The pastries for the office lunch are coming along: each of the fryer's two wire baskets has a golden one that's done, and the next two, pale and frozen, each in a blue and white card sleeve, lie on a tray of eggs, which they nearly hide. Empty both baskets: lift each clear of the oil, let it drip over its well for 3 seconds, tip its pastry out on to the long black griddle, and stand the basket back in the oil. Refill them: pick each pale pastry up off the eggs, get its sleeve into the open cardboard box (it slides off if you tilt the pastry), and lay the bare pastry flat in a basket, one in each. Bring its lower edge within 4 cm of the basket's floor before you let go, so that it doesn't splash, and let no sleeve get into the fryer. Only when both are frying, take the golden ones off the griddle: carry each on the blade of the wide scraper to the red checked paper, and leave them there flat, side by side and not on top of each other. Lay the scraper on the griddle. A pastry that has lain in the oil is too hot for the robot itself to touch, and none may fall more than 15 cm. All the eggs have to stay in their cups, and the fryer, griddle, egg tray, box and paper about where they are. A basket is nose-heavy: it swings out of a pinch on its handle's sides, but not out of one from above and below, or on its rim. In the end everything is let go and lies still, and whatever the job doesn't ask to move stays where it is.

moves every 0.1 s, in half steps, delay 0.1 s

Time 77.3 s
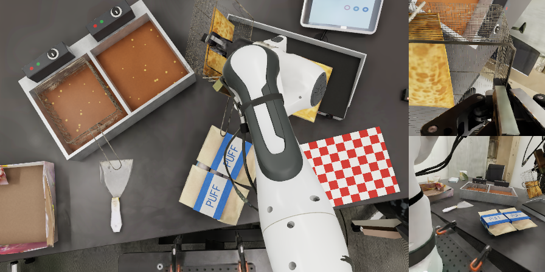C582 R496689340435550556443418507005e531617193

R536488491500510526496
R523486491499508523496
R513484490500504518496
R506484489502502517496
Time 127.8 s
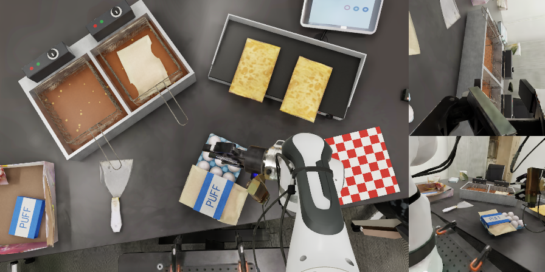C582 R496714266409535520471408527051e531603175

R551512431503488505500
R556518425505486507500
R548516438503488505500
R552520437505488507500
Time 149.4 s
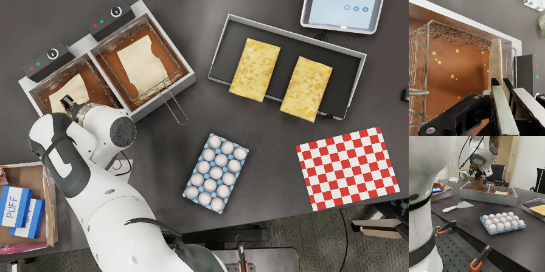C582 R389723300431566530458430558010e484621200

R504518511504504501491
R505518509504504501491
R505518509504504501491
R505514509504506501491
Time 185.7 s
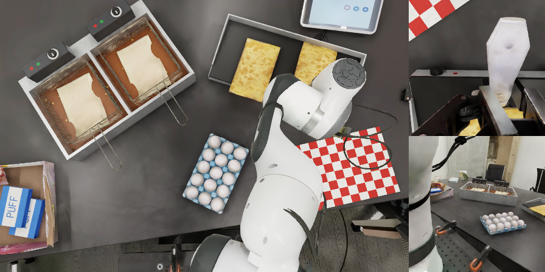C582 R574740305504600504405502532032e518628206

R497520516
R498512512
R498504506
R499496502
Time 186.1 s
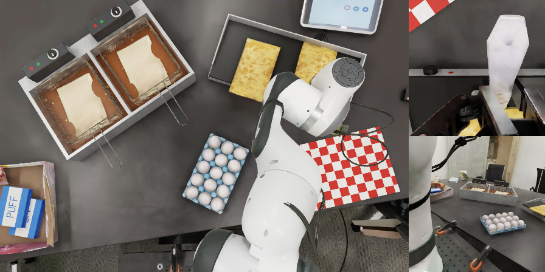C582 R573744308502600504405501533032e519632208

R499492502
R499492502
R500492500
R500490497
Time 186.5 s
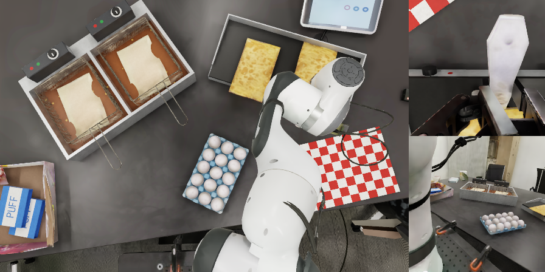C582 R573744308502600504405500532032e519633208

R499486494503500500490
R497480487507498498490
R495472478510498498490
R491466467514498496490
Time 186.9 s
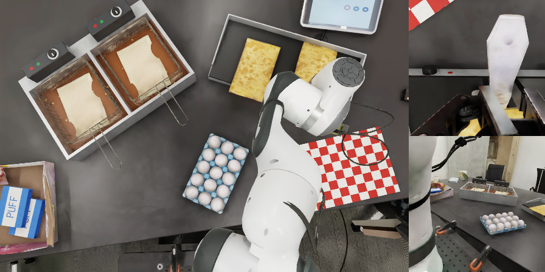C582 R574744308502600504405500531032e519632208

R487464456515500494490
R482466452512500495490
R478470445511500496490
R476474444510500498490
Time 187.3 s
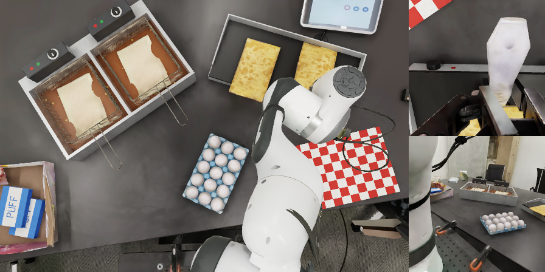C582 R574741307504599511405500530032e518627205

R478478445508500496490
R478480448508502496490
R480480452508502496490
R481480454507500498490
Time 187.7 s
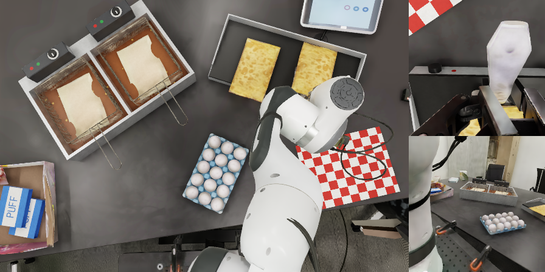C582 R573739303505599514405500531032e517622202

R483480455507500498490
R485482459505500497490
R485486465
R486488470
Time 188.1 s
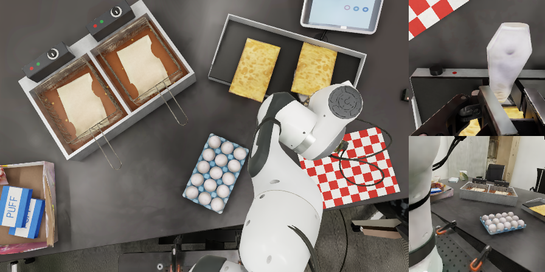C582 R572738301505598517405500531032e516619200

R486490473
R490490474
R490490474
R492492472
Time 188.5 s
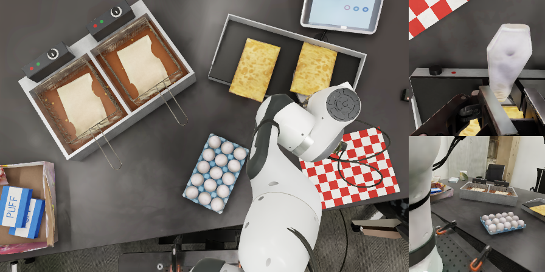C582 R571737301506598518405500531032e515618199

R493500471
R496508473
R501512480
R503512490
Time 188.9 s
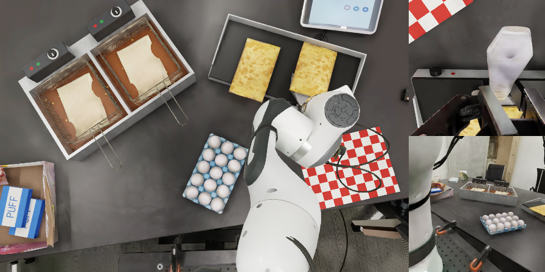C582 R570735298506598519405500531032e514615197

R504508498
R503504505
R503502505
R503502505
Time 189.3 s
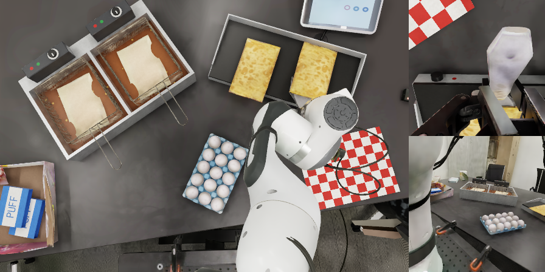C582 R570736297506598518405500531032e514615196

R503502505
R503502505
R502502507
R502502507
R502502507
R502502507
R502502507
R503502505
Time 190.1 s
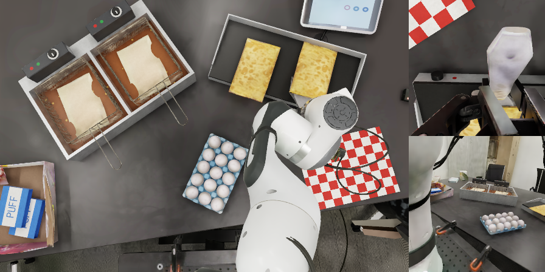C582 R570736297507598518405501530032e514615196

R502504504
hold
hold
hold
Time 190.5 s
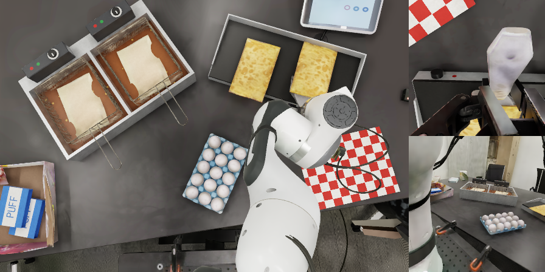C582 R570736298507598518405501530032e514615197

hold
R501502496
R501502496
R500506497502500501490
R501508498504500501490
R502518501510500498490
R503526503517500496490
R502536504524500493490
